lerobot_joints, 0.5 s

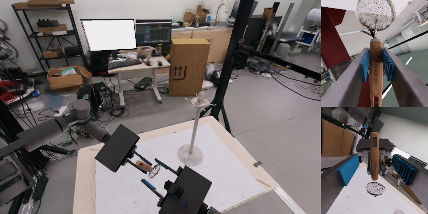R joints 103 -79 24 101 -52 -16 -138, 315 22 317, 62 79 0, 71 -55 44, 62. L joints -142 -83 145 -50 -113 82 -59, 357 46 276, -42 -84 -36, 71 -54 44, 22. Torso joints 83. Base. Camera 56 1 773, 80 -1 -61, 0 -100 1
{"right_j1.pos": 103.4, "right_j2.pos": -78.8, "right_j3.pos": 24.4, "right_j4.pos": 100.8, "right_j5.pos": -51.6, "right_j6.pos": -15.8, "right_j7.pos": -138.4, "right_grip.pos": 84, "left_j1.pos": -141.8, "left_j2.pos": -83.1, "left_j3.pos": 145.1, "left_j4.pos": -49.5, "left_j5.pos": -113.3, "left_j6.pos": 81.9, "left_j7.pos": -58.6, "left_grip.pos": 29, "t1.pos": 83.0, "forward.pos": 0.0, "left.pos": 0.0, "turn_left.pos": 0.0}

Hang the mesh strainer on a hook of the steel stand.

{"right_j1.pos": 103.9, "right_j2.pos": -81.3, "right_j3.pos": 25.5, "right_j4.pos": 97.4, "right_j5.pos": -52.7, "right_j6.pos": -14.2, "right_j7.pos": -138.0, "right_grip.pos": 57, "left_j1.pos": -141.8, "left_j2.pos": -83.1, "left_j3.pos": 145.1, "left_j4.pos": -49.5, "left_j5.pos": -113.3, "left_j6.pos": 81.9, "left_j7.pos": -58.6, "left_grip.pos": 0, "t1.pos": 83.0, "forward.pos": 0.0, "left.pos": -0.2, "turn_left.pos": 0.0}
